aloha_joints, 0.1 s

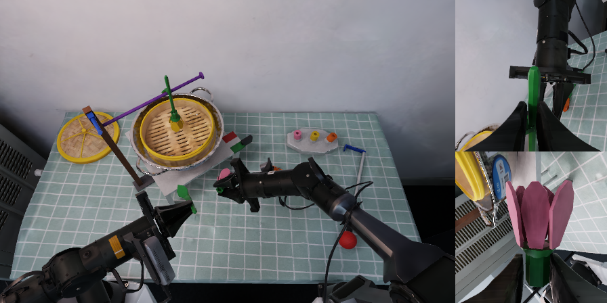R joints 30 82 -51 70 44 23, 241 3 215, 13 83 -53, -57 -38 -73, 19. L joints -54 37 -28 -11 3 50, 154 68 318, 56 -81 -17, -69 -35 -63, 7. Camera -17 -15 849, 50 1 -87, 1 -100 0
[-0.949, 0.654, -0.482, -0.190, 0.058, 0.864, 0.07, 0.526, 1.434, -0.888, 1.219, 0.767, 0.398, 0.18]

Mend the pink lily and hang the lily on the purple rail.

[-1.031, 0.667, -0.510, -0.196, -0.169, 0.733, 0.00, 0.472, 1.379, -0.878, 1.365, 0.829, 0.483, 0.00]
